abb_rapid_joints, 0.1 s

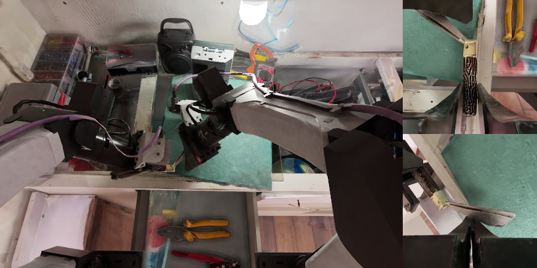R joints 31 108 65 -34 -38 -3, 233 29 33, -16 62 -77, 56 -58 -59, 0. L joints -8 81 46 -48 39 79, 221 121 57, 0 -63 -78, -100 -1 0, 18. Camera 77 -7 568, 41 1 -91, 1 -100 0
T_ROB_R: MoveAbsJ [30.9,107.8,64.5,-33.6,-37.7,-2.7], vmax, fine, tool0;
T_ROB_R: g_MoveTo 0.0;
T_ROB_L: MoveAbsJ [-8.0,81.4,45.6,-47.9,38.6,79.3], vmax, fine, tool0;
T_ROB_L: g_MoveTo 18.3;

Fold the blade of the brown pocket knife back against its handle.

T_ROB_R: MoveAbsJ [32.0,115.5,76.1,-35.3,-37.1,-1.4], vmax, fine, tool0;
T_ROB_L: g_MoveTo 0.0;
